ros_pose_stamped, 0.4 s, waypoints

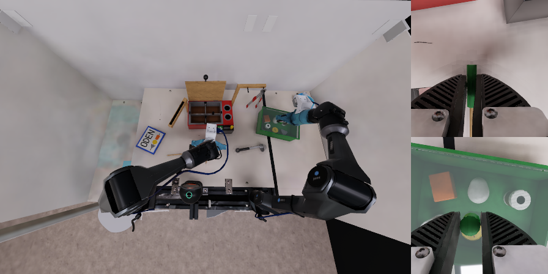R 388 -428 94, 32 0 -95, -5 -100 -1, 20. L 271 -38 37, 33 -3 -94, -11 -99 -1, 9. Camera 115 -16 691, 28 -1 -96, 2 -100 1
right_pose: {position: {x: 0.3877, y: -0.4282, z: 0.0942}, orientation: {x: -0.986, y: 0.025, z: -0.163, w: 0.003}}
right_gripper: {position: 0.0204}
left_pose: {position: {x: 0.2706, y: -0.0383, z: 0.0368}, orientation: {x: 0.984, y: -0.057, z: 0.170, w: 0.003}}
left_gripper: {position: 0.0093}

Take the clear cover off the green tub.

right_pose: {position: {x: 0.3284, y: -0.4484, z: 0.1186}, orientation: {x: -0.985, y: 0.021, z: -0.172, w: -0.001}}
right_gripper: {position: 0.0063}
left_pose: {position: {x: 0.2572, y: -0.0481, z: 0.0521}, orientation: {x: 0.967, y: -0.191, z: 0.163, w: 0.035}}
left_gripper: {position: 0.0000}
